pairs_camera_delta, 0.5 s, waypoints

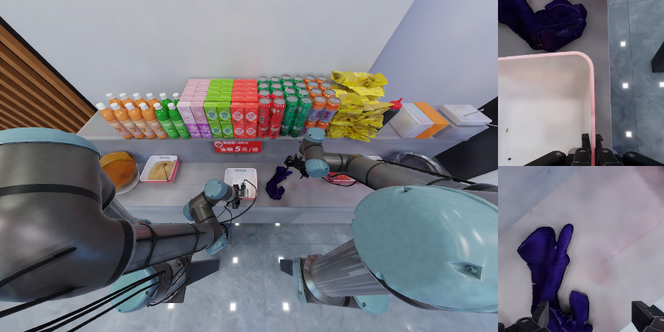R 264 43 814, 0 54 84, 77 54 -35, 87. L -52 185 804, 25 33 91, 0 94 -34, 6. Camera 877, 0 -54 -84

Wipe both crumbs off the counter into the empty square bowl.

R: position x=+1 y=+2 z=-1 grip=+1 | L: position x=-3 y=+6 z=+30 rotation rx=+0.1 ry=+0.3 rz=-0.2 grip=-5
